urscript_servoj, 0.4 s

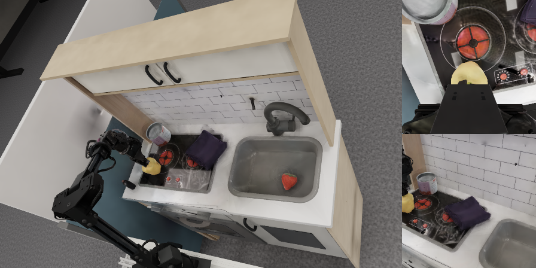R joints 35 15 14 1 61 49, 275 174 76, 0 0 -100, -29 -96 -1, 4. Camera -29 -501 767, 42 53 -74, 22 -85 -48
servoj([0.6031, 0.2624, 0.2377, 0.0207, 1.0603, 0.8606])
rq_move(234)

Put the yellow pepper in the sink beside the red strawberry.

servoj([0.6032, 0.2181, 0.2170, 0.0187, 1.1244, 0.8604])
rq_move(255)
